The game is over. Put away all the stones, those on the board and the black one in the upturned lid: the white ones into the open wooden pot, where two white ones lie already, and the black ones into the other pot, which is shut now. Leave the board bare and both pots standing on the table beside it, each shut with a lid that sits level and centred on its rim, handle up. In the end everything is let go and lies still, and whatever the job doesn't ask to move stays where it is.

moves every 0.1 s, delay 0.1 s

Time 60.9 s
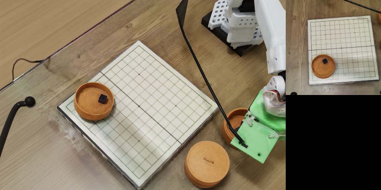C563 R543637300500600501581501442004

R502501498
R502501499499499500514
R502501498499499500508
R502500499500500500506
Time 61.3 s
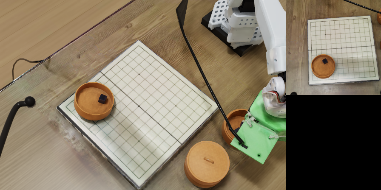C563 R543637300500600500581500442009

R501499499
R501499499
R502498498
R501498498
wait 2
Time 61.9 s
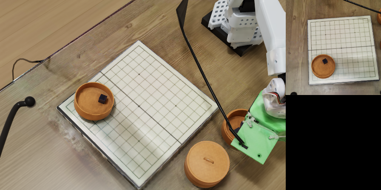C563 R543638300500600501581501442013

hold
R502489499500499500500
R503479497
R490484497490500499506
R476493499482503500506
R470498504481506501510
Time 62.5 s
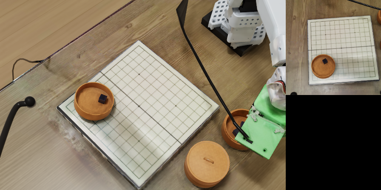C563 R542633299500600493581496441015

R470497504482506503507
R470497505482506505511
R471496504482506506507
R471496505483507507511
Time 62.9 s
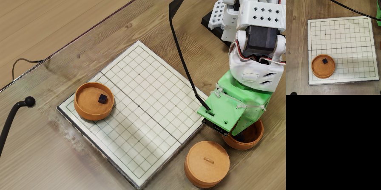C563 R530632300494594468576483437027

R471496505484507509507
R471497505485507510511
R471497505486507511507
R472498506487507513510
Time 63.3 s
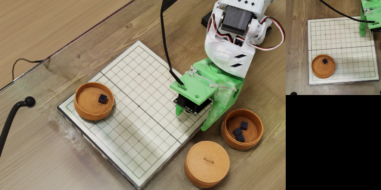C563 R519631302479583449573478435039

R472498506487507514507
R472499507489507514510
R473499507491507514507
R473500508492507514510
